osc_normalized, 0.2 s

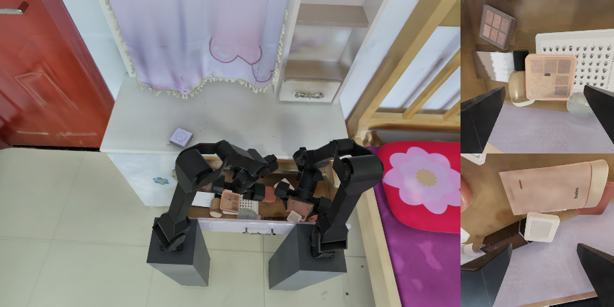R 132 -182 -64, -37 8 -92, -39 -92 8, 71. L 182 52 -54, 2 29 -96, -5 -96 -29, 86. Camera -193 48 876, 51 2 -86, 4 -100 1

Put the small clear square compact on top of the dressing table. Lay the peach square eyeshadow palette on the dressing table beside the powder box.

[0.011, -0.003, -0.057, -0.003, 0.003, 0.000, -0.66, 0.009, 0.006, -0.051, 0.001, -0.015, -0.011, -0.99]
